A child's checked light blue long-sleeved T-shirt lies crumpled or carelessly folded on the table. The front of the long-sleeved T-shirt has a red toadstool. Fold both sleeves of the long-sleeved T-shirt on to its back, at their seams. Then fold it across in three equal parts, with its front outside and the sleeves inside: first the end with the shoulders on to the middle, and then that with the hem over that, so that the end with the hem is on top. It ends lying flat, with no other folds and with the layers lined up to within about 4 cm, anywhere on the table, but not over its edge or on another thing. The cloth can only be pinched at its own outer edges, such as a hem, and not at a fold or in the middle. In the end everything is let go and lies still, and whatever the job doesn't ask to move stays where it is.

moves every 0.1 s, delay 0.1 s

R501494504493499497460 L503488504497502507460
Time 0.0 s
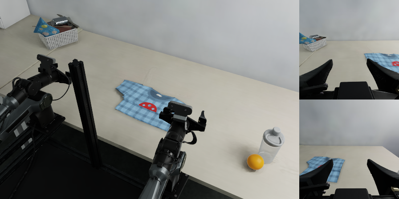C542 R536687442536515592593504463101 L407693511543524587590498456099

R503488508485497495460 L506476509494504514460
R508484520481496492460 L510468517492506518460
R513483530480495491462 L514466522493507520461
R511488526485496492475 L511478518495506515474
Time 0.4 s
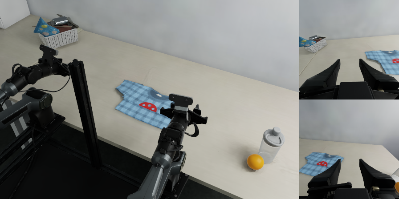C542 R538684446535529589594495465046 L409685515541536584588507453046

R506486515486494492491 L513482516494508514490
R501486505484493492500 L515482516492509516500
R502489510481491493500 L524481520490512516500
R504493518479490494500 L530483523490514515500
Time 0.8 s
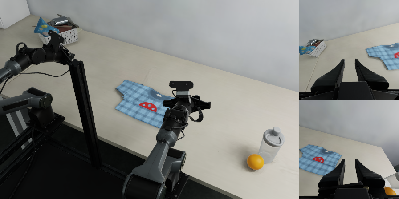C542 R539679451533541585594480473029 L413678521540550577581520445028

R504496516485493496500 L524491516493510510500
R504498520487492497500 L527495513494511509500
R504500524486492498500 L533497514493513509500
R503500521487492498500 L529498513494511508500
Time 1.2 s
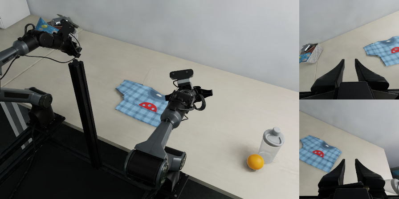C542 R540678457528555579595472487029 L421674527542562567571523434028

R502501524487492499500 L532500513494512508500
R501504528486490499500 L537502512493514508500
R500504526488491499500 L534502511493513507500
R499506527488490500500 L536505510494513507500
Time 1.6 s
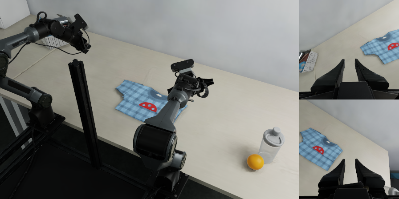C542 R542679466522567571595469500029 L431674532543571556559525423028

R498510529487489501500 L539508509493514507500
R499509528488489500500 L536508508494513507500
R498512528488489501500 L538511507494514507500
R497515530488488501500 L540514506493514507500
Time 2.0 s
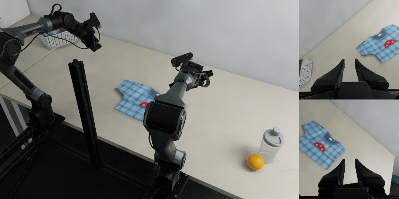C542 R542682475514577563594471515029 L442677537544578544545524414028

R496515528489489502500 L538514505494513506500
R495517528490488502500 L538517503494514506500
R495519528489488502500 L539519501494514506500
R494520528490488502500 L539519500494514506500
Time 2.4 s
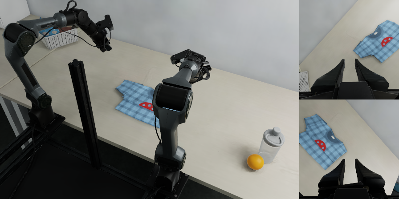C542 R541688485505584553592475530029 L454682540543584533530521407028

R493523527490487503500 L539522498494514506500
R493525526490487503500 L539524497493514506500
R492526525490487504500 L538525496493514506500
R491528524490487504500 L536527493494515506500
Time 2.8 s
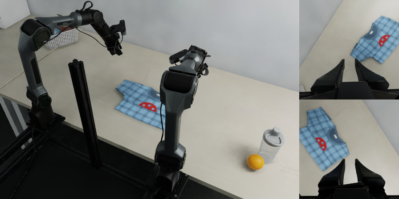C542 R539696494497590543587482545029 L466689541541589521515516402028

R491530523491487504500 L535528491494515506500
R490531522491487504500 L535529490494515505500
R490532520492487504500 L534530489494514505500
R490534518493488504500 L533532487493514505500
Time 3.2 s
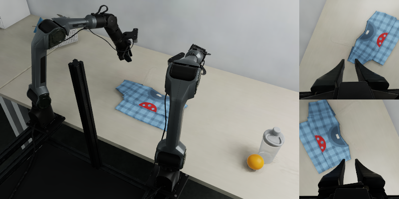C542 R537707502488594532581490558029 L477699540537593509498510401028

R490535516493489505500 L532532486494514505500
R492537513494491504500 L529534485494513504500
R493538509496493503500 L525534485494512504500
R494536506497495503500 L522532486495511503500
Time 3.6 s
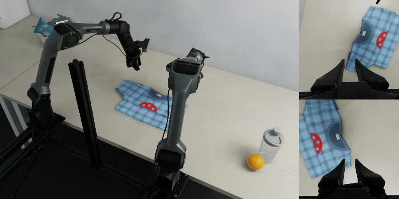C542 R535720507481595523574498567029 L487710537532595499484504401028

R496525505499496502500 L516523489496508502500
R498512505 L511520491497505501500
R499503504 L508518493498504501500
R499499504 L508517494498503501500
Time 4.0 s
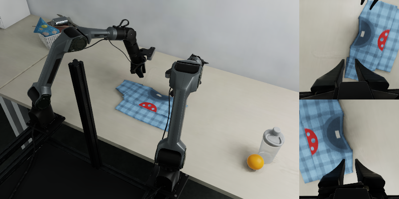C542 R534728507479596519571502570029 L491719535529596493476500403028

R499499504 L508515495498503500500
R499499503 L508513496
R499499503 L508510496
R499499503 L508509496
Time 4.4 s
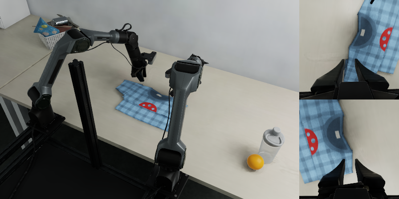C542 R534728507478596520571502570029 L492724535527596491474498403028

R499500502 L507509496
L506510496499502499500
L505509496
L504507496
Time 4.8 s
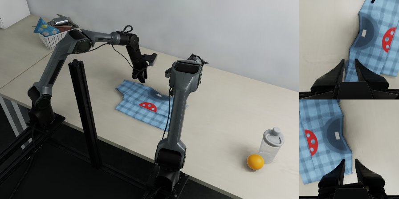C542 R534728508478595520571501570029 L493726535528596491473498404028

L504504496
L504502496
L504502496
L504502496
L503501496
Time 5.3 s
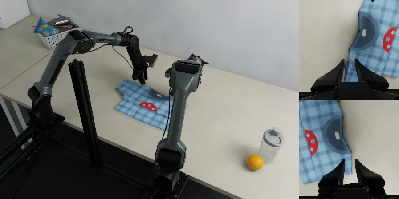C542 R534728508478595520571501570029 L493728534528596490473498404028

L502500498
hold
hold
hold
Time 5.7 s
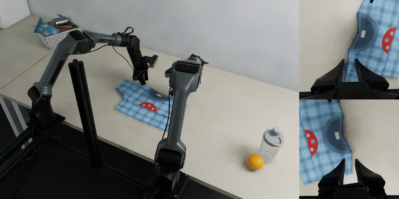C542 R534728508478595520571501570029 L494728533528595489472497404028

R501506500499500500495 L501505500500500500495
R501511501500500500495 L501510500500500500495
R502513501 L501512501
R502512501 L501512500
R501511499 L499511499
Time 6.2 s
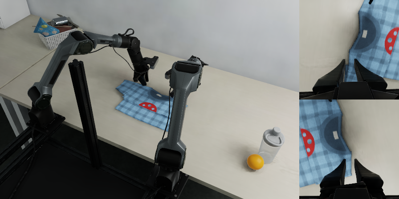C542 R534730509478595521571501570025 L494730534528595490472498404024

R501511499 L499511499
R501511498 L499510498
R500508498 L498509498
R500507498 L498508498
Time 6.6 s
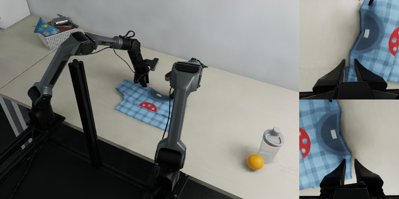C542 R534733509478595521571501571025 L495733534529595490472498404024

R500506498 L497507498
R500505497499500500495 L497505498500500501495
R500505496498500500495 L497504498500500501495
R500505496 L498503498
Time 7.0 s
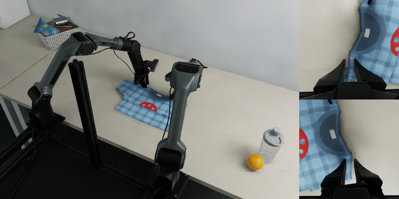C542 R534734510478595522571500571022 L495734534529595490472498404021

R500505496 L497502499
R500504496 L497502499
R500504496 L498502499
R500504496498500500486 L498501500500500501486
